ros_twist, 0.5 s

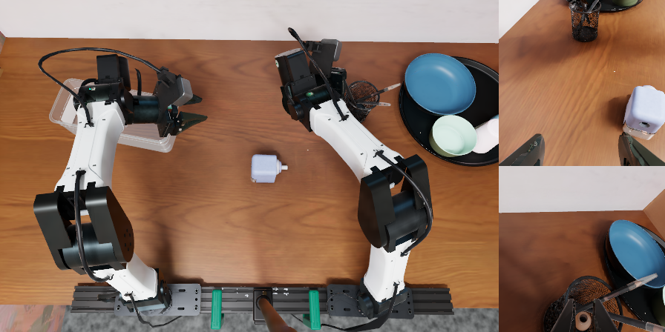R 512 -174 198, 66 -64 -40, -45 -76 47, 9. L 396 152 223, 25 -86 -44, -96 -28 1, 43. Camera 32 43 895, 33 0 -94, 1 -100 1

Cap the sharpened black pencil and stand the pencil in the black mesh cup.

right_twist: {linear: {x: -0.005, y: -0.031, z: -0.116}, angular: {x: -0.03, y: 0.08, z: -0.01}}
right_gripper: {position: 0.000}
left_twist: {linear: {x: 0.000, y: 0.000, z: -0.002}, angular: {x: 0.01, y: -0.01, z: 0.00}}
left_gripper: {position: 0.044}
